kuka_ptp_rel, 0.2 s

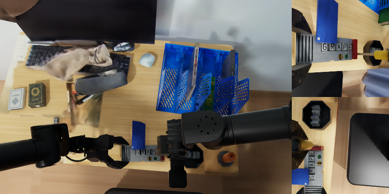R joints -100 -29 114 -124 4 2 72, 278 -7 137, 0 -1 -100, -8 100 -1, 22. L joints 79 112 29 -116 43 -1 -17, 279 149 17, 5 -64 -77, -100 -8 0, 64. Camera 148 61 1071, 34 2 -94, 6 -100 0

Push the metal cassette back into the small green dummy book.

R: PTP_REL {A1 -0.04, A2 -0.07, A3 0.00, A4 -0.07, A5 0.03, A6 0.07, A7 0.11}
R: GRIP(0.0)
L: GRIP(23.0)
